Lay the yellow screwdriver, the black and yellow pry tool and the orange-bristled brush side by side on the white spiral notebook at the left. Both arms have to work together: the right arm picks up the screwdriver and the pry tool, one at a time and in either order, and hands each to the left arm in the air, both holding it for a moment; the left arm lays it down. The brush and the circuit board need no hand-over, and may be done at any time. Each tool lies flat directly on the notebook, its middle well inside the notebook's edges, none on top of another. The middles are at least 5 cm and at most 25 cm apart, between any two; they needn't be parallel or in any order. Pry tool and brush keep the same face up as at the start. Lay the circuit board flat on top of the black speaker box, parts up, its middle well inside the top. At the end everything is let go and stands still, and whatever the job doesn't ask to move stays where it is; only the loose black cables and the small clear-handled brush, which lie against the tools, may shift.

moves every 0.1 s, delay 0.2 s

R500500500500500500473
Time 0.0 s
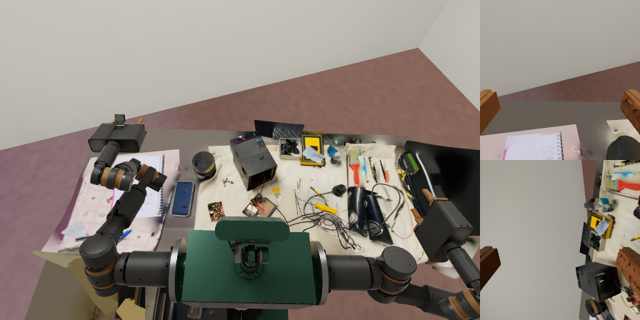C560 R632695329500539592497592461072e686715240 L408694402499538593600501500072e409734374

R501497500500500501473
R501497500500500501481
R500498500500500500493e504498507
Re504498507
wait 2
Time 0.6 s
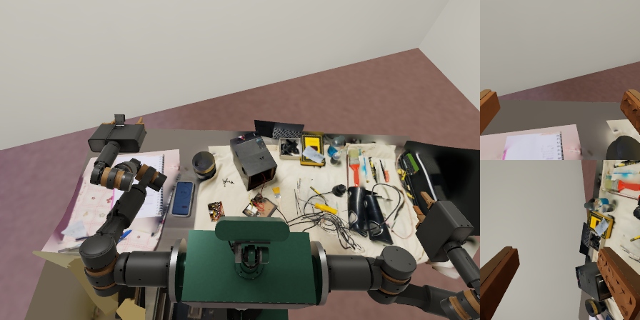C560 R632694330500539592498592461048e687715241 L408694402499538593600501500072e409734374

hold
hold
hold
Re501500501
R501500501499501501500e500497500
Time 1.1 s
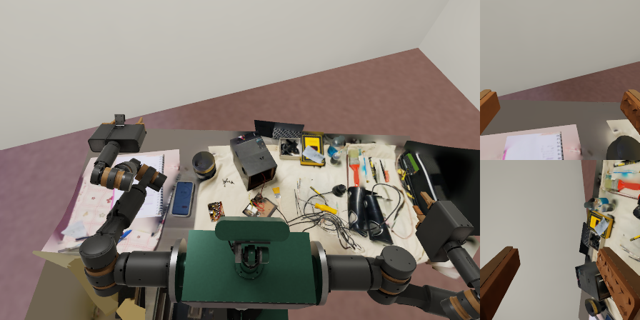C560 R632694329500539592498592461048e687714241 L408694402499538593600501500072e409734374

R502500503498502502500e499493497
R502501505497502502500e498489495
R502502507495503503500e497484494
R503502509494504504500e497478494
R503502510493504503500e496475494
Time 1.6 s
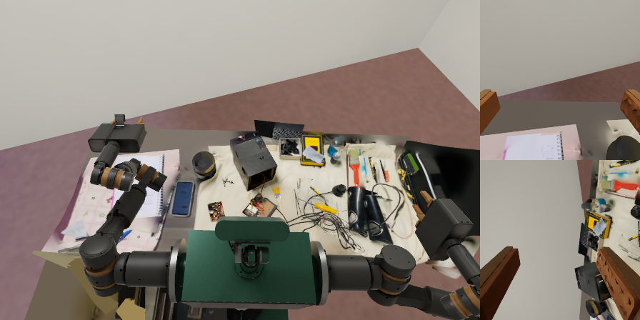C560 R633695331502543590494590457048e687710240 L408694402499538593600501500072e409734374

R503503512493505503500e495471495
R504505515492505504500e495468498
R504507517491505503500e494464500
R503508519490506503500e493459504
R503511521490506503500e493456509
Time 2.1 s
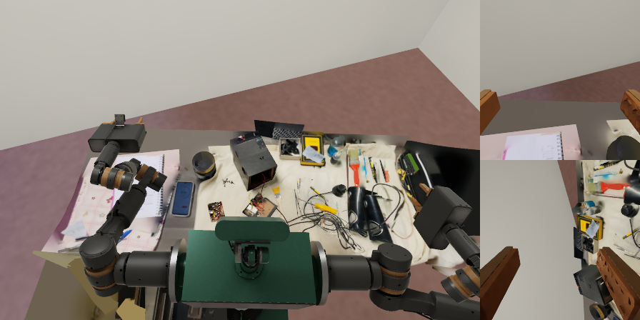C560 R634697338506554584484583447047e684694239 L408694402499538593600501500072e409734374

R502513523489506502500e492456514
R501516525489506502500e491453520
R499520526488505501500e491455525
R498525527488504500500e490456532
R497529528488504500500e490459538
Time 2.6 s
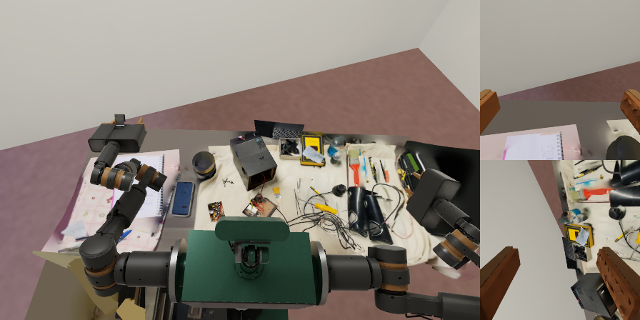C560 R635703349511568573474572436047e680674245 L408694402499538593600501500072e409734374

R496533527487503501500e489462543
R493537526487502501500e489466549
R491542524487502500500e489471555
R489547522487502500500e488477559
R487550519487501500500e488483561
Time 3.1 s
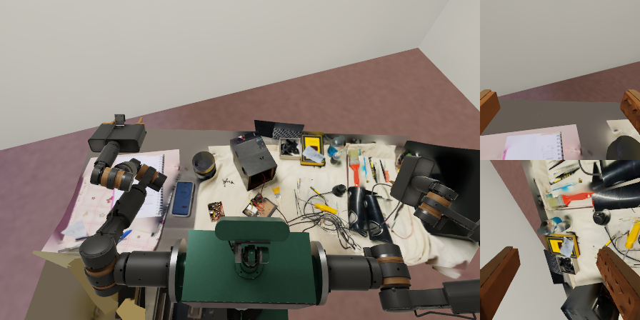C560 R633718363513582556469557424047e675655266 L408694402499538593600501500072e409734374

R486553515487500500500e488491562
R484556510487499501500e489498562
R482558506487499502500e488504560
R481558502487499502500e488509559
R481558497487499502500e489515556
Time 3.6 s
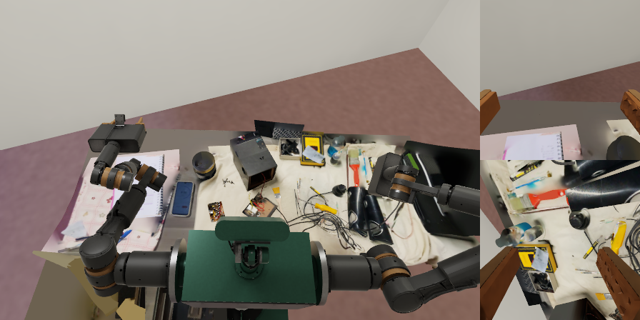C560 R625748372511593534467536413047e670649300 L408694402499538593600501500072e409734374

R481556492488499503500e490519552
R481554489489498503500e490522547
R481550486489498503500e490524544
R481546484489499503500e491525539
R483541484491500503500e492525534
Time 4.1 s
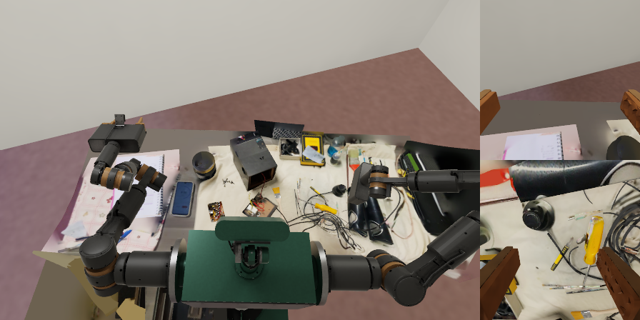C560 R615775368505599514468515406047e665658326 L408694402499538593600501500072e409734374

R485535483492499502500e493523528
R487529484493499502500e494521523
R489523487494500502500e495518517
R492517490496500501500e497513512
R495510494e498508507
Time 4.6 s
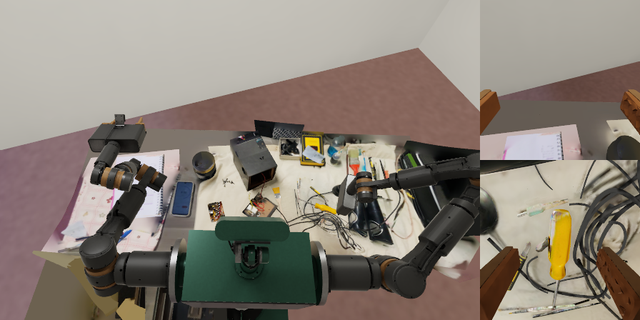C560 R608792361501600501469501405047e661668339 L408694402499538593600501500072e409734374

R498504497e500503502
R499501499
hold
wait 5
R505503500499501501486
R510506501499502501486
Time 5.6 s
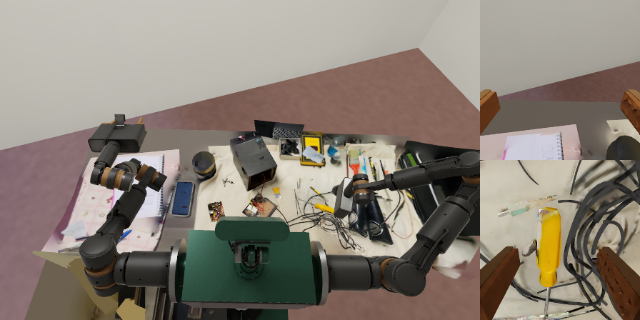C560 R607794360501600500468500405047e661671341 L408694402499538593600501500072e409734374

R512506501500502500493
R511506500500502500500
R509507500
R508507500
R508506500500501500500
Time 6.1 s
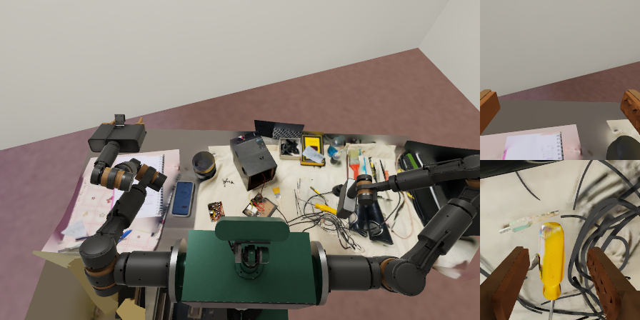C560 R611797359500600499466499406035e664672340 L408694402499538593600501500072e409734374

R505503500
R503504500
R502506500
R502507499
R502506499500501500500
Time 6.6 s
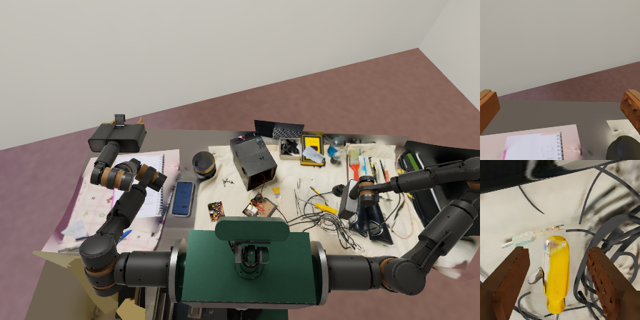C560 R613800360500600499465499406035e665674339 L408694402499538593600501500072e409734374

R502505500
R502504500
R502504500
R501503500
R500502500
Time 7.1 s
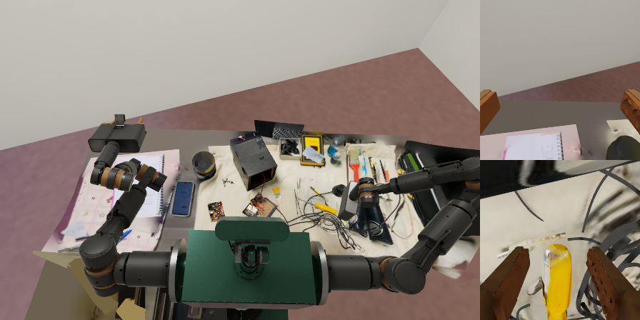C560 R614802359500600499464499407035e666675340 L408694402499538593600501500072e409734374

R500503500
R500503500
R500503499
R500503499
R500503500
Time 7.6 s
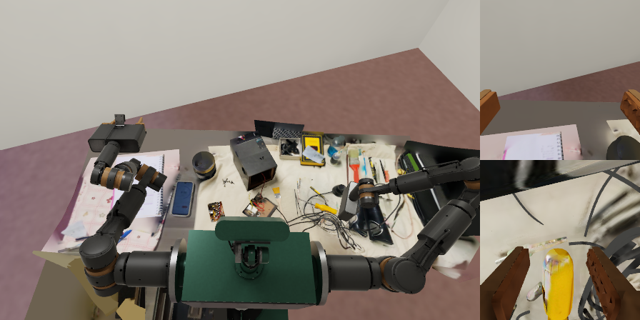C560 R614804359500600499464499407035e666676341 L408694402499538593600501500072e409734374

R500502500
R501502500
R500502500
R500503500
R500503500
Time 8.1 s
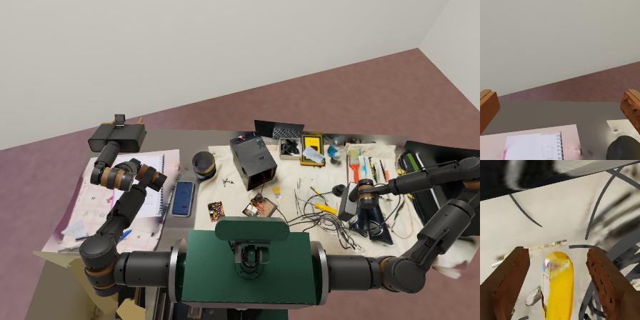C560 R615805359500600499464499407035e665677341 L408694402499538593600501500072e409734374

R500502500
R500502500
R501502500
hold
hold
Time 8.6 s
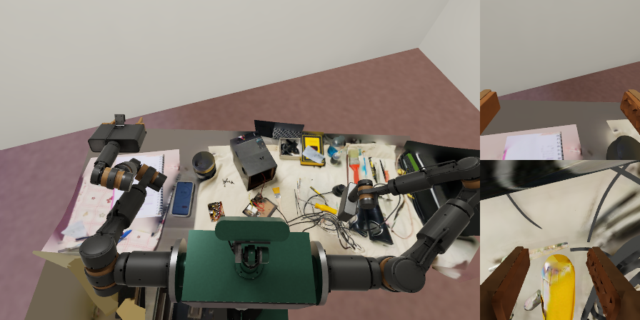C560 R615806359500600499464499407035e665678342 L408694402499538593600501500072e409734374

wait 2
R497500500
R495500501
R494501502
R495500502
R496500502
R496500502
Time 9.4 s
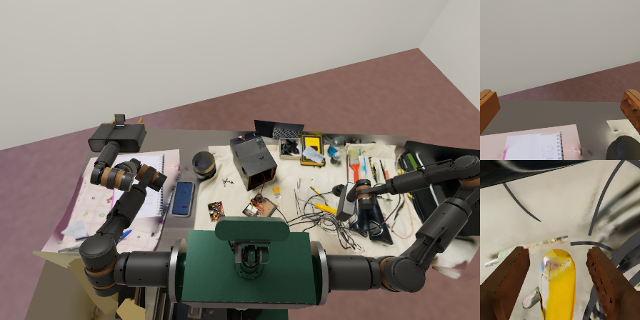C560 R613806360500600499464499407035e664678344 L408694402499538593600501500072e409734374

R496500501
R496500501
R497500501
R497500501
R497501501
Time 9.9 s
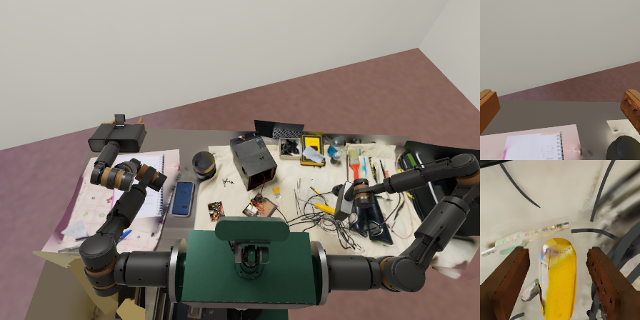C560 R611806361499600499464499407035e662678345 L408694402499538593600501500072e409734374

R498501501
R498501501
R498501501
R498501501
R498501501
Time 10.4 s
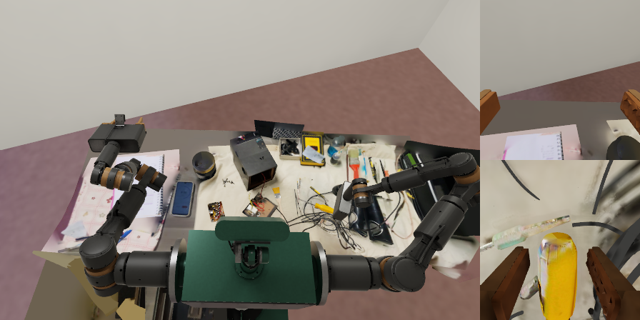C560 R610807361500600499464499407035e661679346 L408694402499538593600501500072e409734374

hold
R499501500
R499502500
R499502500
R499502500
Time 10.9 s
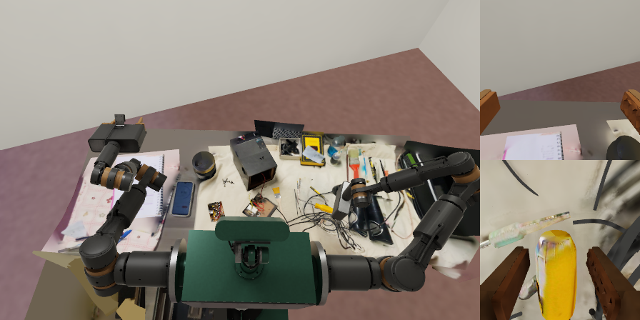C560 R609808361500600499464499407035e661679347 L408694402499538593600501500072e409734374

hold
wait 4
R500501500
R500502500
hold
R500502500
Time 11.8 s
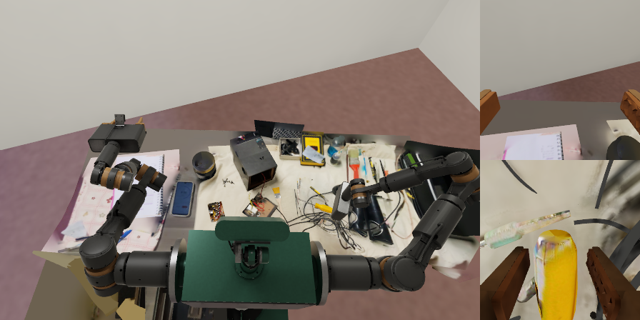C560 R609808362500600499464499407035e660680347 L408694402499538593600501500072e409734374

R500502500
R500502500
hold
R500502500
R500502500
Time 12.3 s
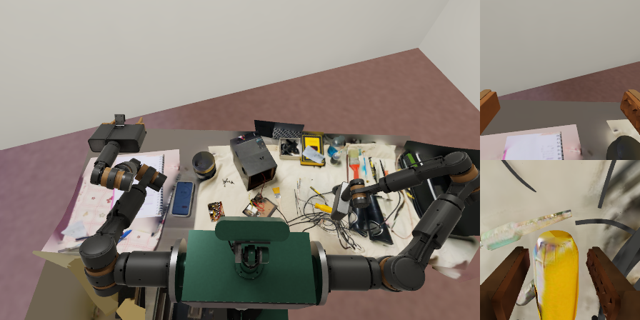C560 R609809362500600499464499407035e660680348 L408694402499538593600501500072e409734374

R501502500
R500502500
R500502500
hold
R500502500
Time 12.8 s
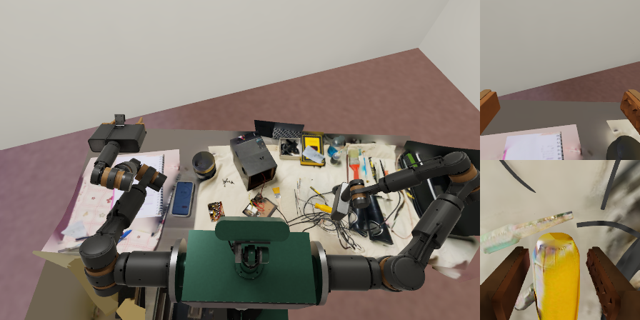C560 R609810362500600499464499407035e660681348 L408694402499538593600501500072e409734374

R500502500
R500500500
hold
R500499500
R501499500
hold
R500500500500500500466
R500500500500500500466
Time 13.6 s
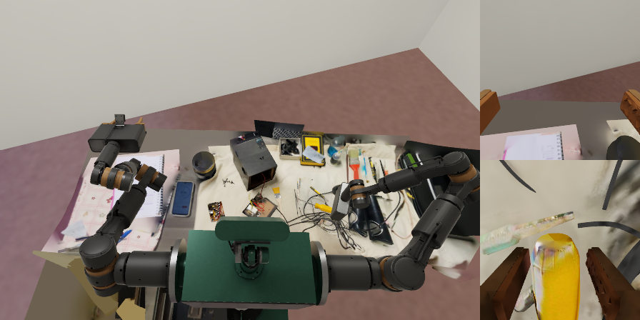C560 R609810362500600499464499407034e660681348 L408694402499538593600501500072e409734374

R500500500500500500476
R500500500500500500476
R500500500500500500476
R503495499499500497490
R506490498498500494490
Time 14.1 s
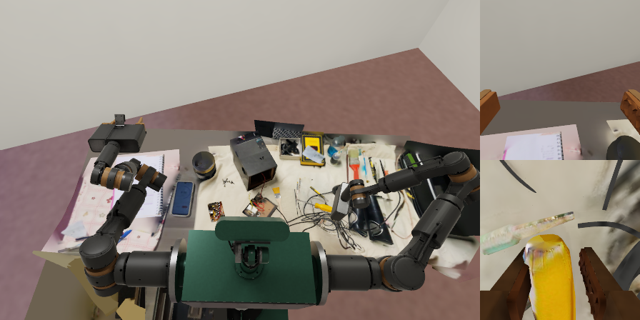C560 R609810362500600499464499407026e659680349 L408694402499538593600501500072e409734374

R506482498497500492490
R506475498497500490490
R493466501499497494490
R481459503500496499490
R478456504500496501490
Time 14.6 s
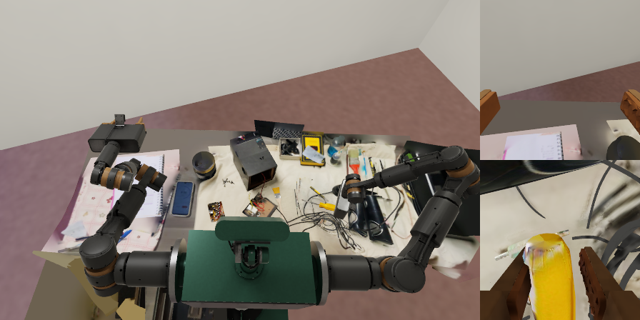C560 R612800361514599494464499407026e654673349 L408694402499538593600501500072e409734374

R478456504501495501490
R477456504501496500490
R477456503500496500490
R478456504501496500490
R478456504501496500490
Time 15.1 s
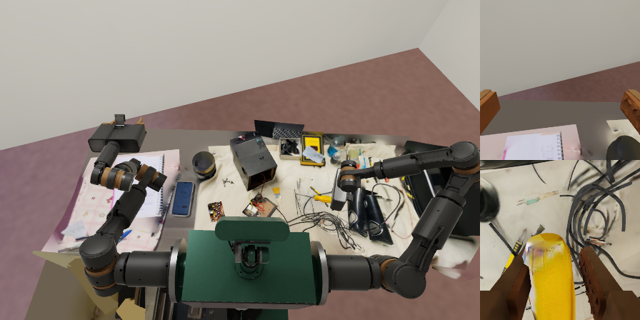C560 R600777361513599494472498404026e650661345 L408694402499538593600501500072e409734374

R487474503501497501490
R496493502
hold
hold
hold
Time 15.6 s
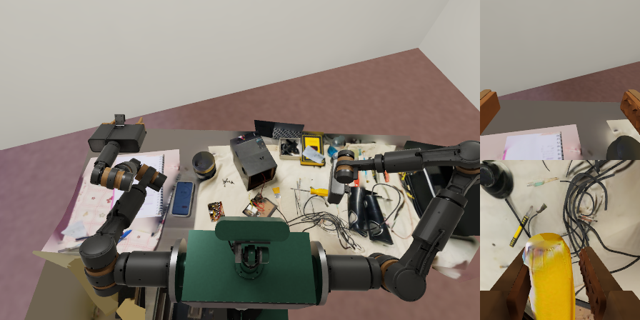C560 R594765363513599496475499403026e647656342 L408694402499538593600501500072e408734374

L502499501500501501500e500500500
L507496504500504505500e498499500
L515493508501507510500e496499500
L523492511501511514500e495498501
L531492512501515518500e494497501
L539494513501518521500e493496501
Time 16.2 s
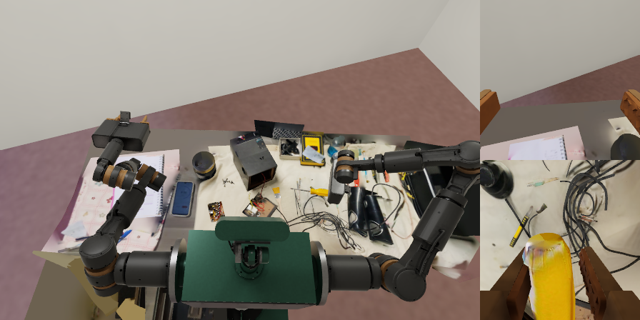C560 R594765363513599496475499403026e647656342 L415691405505537593598514489072e407733374

L546498513500521524500e491496501
L552505511499523525500e490495501
L557512508498525525500e490495501
L560521503496528524500e489494501
L559529498494529523500e488494501
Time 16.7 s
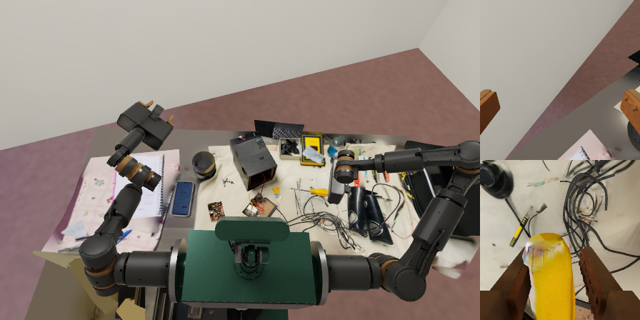C560 R594765363513599496475499403026e647656342 L442692410526543587570554453072e403731375

L556536492493529521500e488494500
L553542485491529519500e489494500
L547546478489529517500e489494500
L541546473488528513500e489494500
L534544470487525510500e489495500
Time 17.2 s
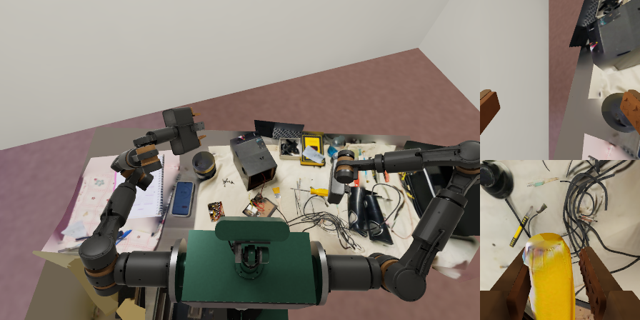C560 R594765363513599496475499403026e647656342 L473712403548567557509561421072e397728375

L527541468486523508500e490494500
L522536467486521506500e491494500
L517530468486517504500e492495500
L513524471487514502500e492496499
L510519476489511500500e493497499
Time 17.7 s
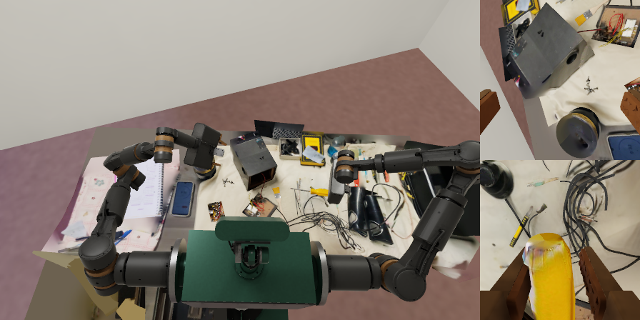C560 R594765363513599496475499403026e647656342 L487733384554583516466538414072e392726375

L507514481491508500500e494498499
L504509486493506500500e496498500
L502504492496503500500e498498500
L500502498e499499500
hold
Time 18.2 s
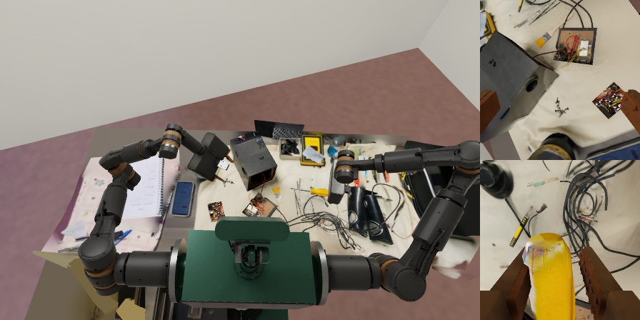C560 R594765363513599496475499403026e647655342 L491739375554584495453525415072e390724375

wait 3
R497499502e495498502
R489496506500501499490e484493504
R478493510502503499490e470487506
R466489515504504499490e456481505
R455486517504504499490e443477502
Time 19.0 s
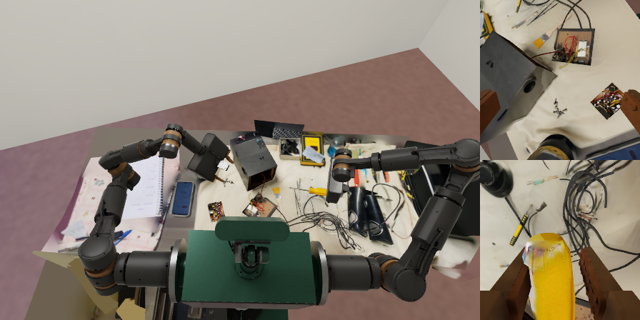C560 R590764365514599496473500404026e639652343 L491739375554584495453525415072e390724375

R445483518506505499490e432475497
R436482517508505500490e425475490
R427482513508505501490e420478482
R422484508509505502490e418483475
R419487503510505503490e420488468
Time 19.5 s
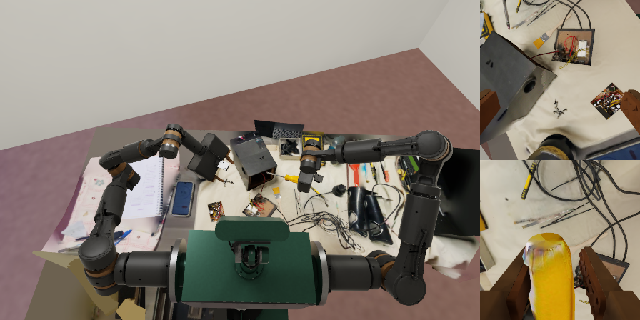C560 R560756374514599505463510408026e606642340 L491739375554584495453525415072e390724375

R420490497510504504490e424494463
R424494492509502504490e431500461
R433497489508501504490e441505463
R444500489506501504490e453507468
R459502490504501503490e466507475
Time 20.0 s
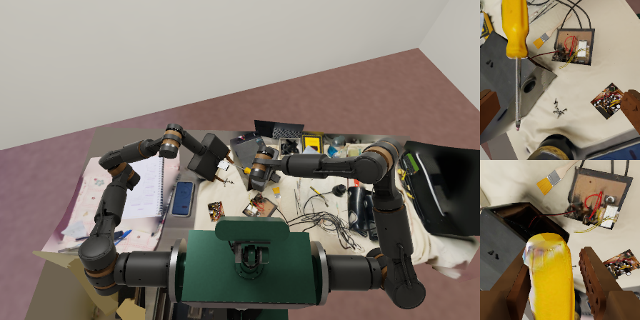C560 R519751373507598520455521413026e571638325 L491739375554584495453525415072e390724375

R476502494503500502490e480505485
R491501498e493502494
hold
hold
hold
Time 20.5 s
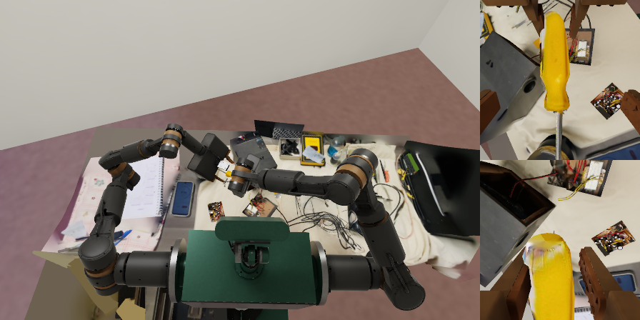C560 R508752370504597524454523414026e558640317 L491739375554584495453525415072e390724375

hold
R492488500e499500499
R479467499e498499497
R477464499e498499496
R487482499e499500498
R497496500
hold
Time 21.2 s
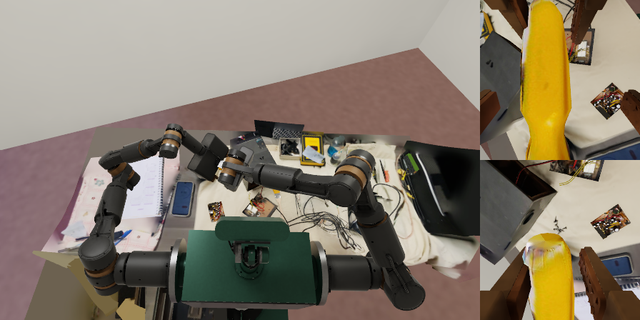C560 R500740371503597526453524415026e558640316 L491739375554584495453525415072e390724375

hold
hold
L500500500500500500460
L501500500500500500460
L500500500500500500460
L500499500500500500460
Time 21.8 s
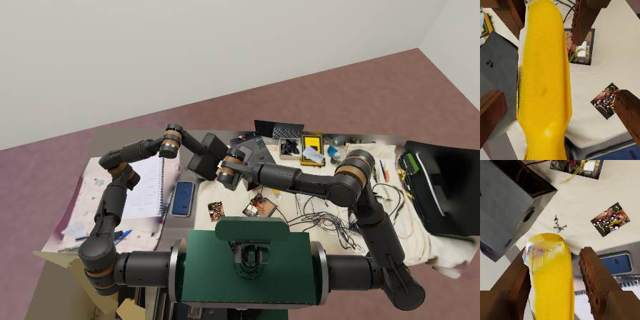C560 R500740371503597525453524415026e558640316 L491739375554584495453525415052e390724375

L500500500500500500460
L500500500500500500470
L500500500500500500471
L500500500500500500471
hold
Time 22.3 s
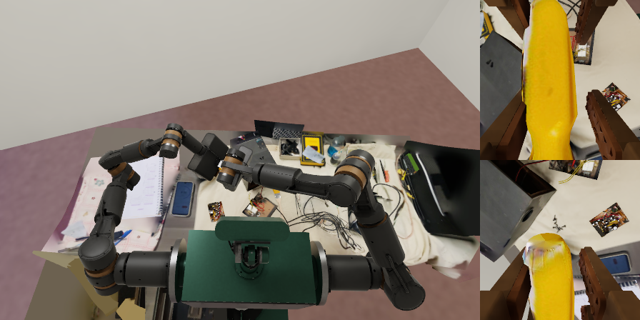C560 R500740371503597525454524415026e558640316 L491739375554584495453525415030e390724375

hold
hold
hold
R500500500500500500515
R500500499500500500515
R500500500500500500512
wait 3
L496503503499499499490e495504498
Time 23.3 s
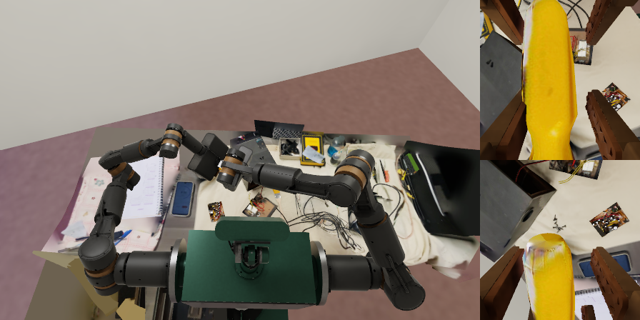C560 R500740371503597525453524415040e558640316 L491739375554584495453525415030e388725374

L485511510496497498490e483514493
L469523519492494496490e467525485
L453535527488491495490e451533475
L437547530487488495490e441536463
L423555528487486495490e434535452
L411560523488484496490e432528441
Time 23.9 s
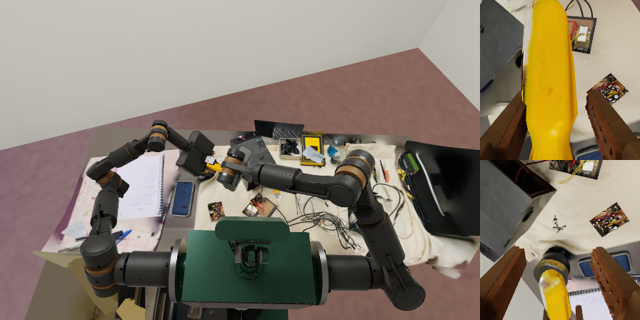C560 R500740371503597525453524415040e558640316 L472752386561579490465515407030e370735363

L402561515490483498490e434517434
L397558506492483501490e439504432
L397550498495484503490e446491434
L402540493497487505490e455480441
L413530489498490507490e466474452
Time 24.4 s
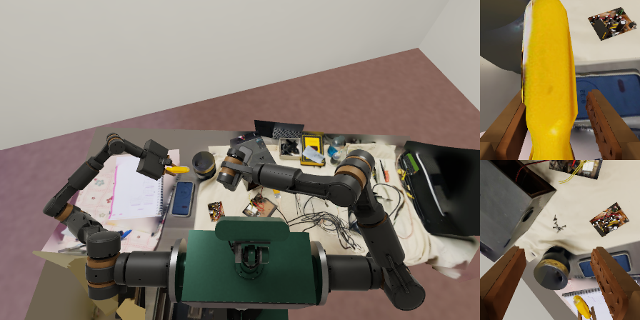C560 R500740371503597525453524415040e558640316 L423780395566575497494501400030e339742335

L429520490499492508490e475473463
L448512491500495506490e483477474
L470506494500497504490e491485485
L488503497e497494494
L497501499
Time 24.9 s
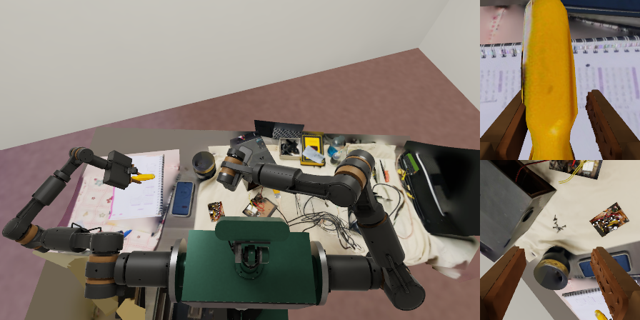C560 R500740371503597525453524415040e558640316 L390790392557582504506501400030e325733317

hold
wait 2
L501513502500501499490e501501503
L500539504500503499490e503501509
L498545503e503501510
L498523500e502501505
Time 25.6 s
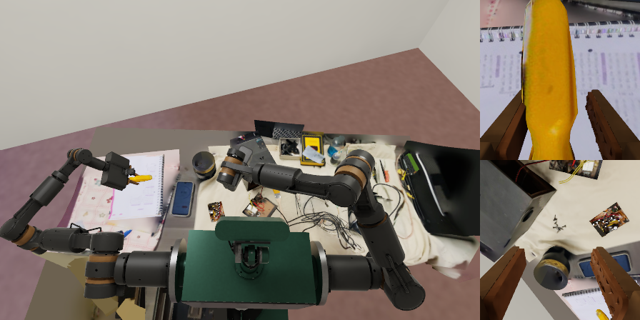C560 R500740371503597525453524415040e558640316 L389798392557582503504501400030e324731316

L500504500
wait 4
L500501500
L500502500
hold
L500501500
L500502500
L500502500
L500502500
hold
L500502500
hold
L500502500
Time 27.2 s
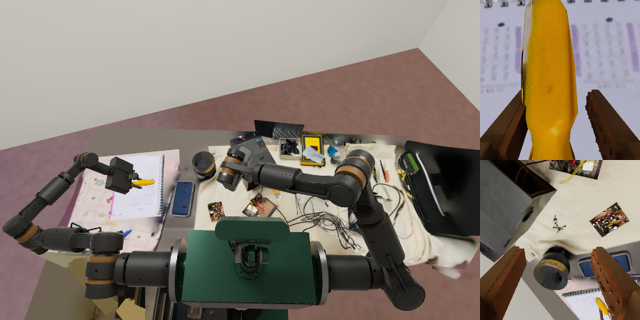C560 R500740371503597525453524415040e558640316 L389805393558582503504501400030e325732318

hold
L500501500
L500502500
L500502500
L500502499
L500502500
L500502500
L500500500
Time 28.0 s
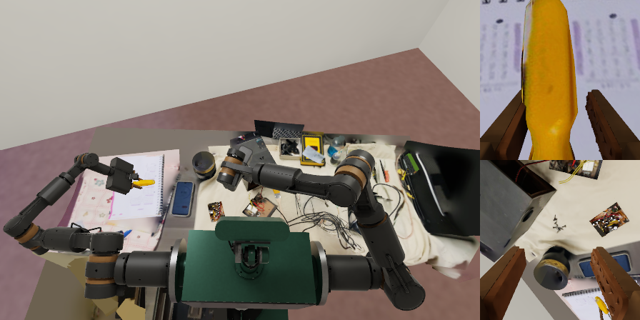C560 R500740371503597525453524415040e558640316 L389805393558582503504500400030e325733318

hold
hold
hold
L500500500500500500518
L500500500500500500518
L500500499500500500515
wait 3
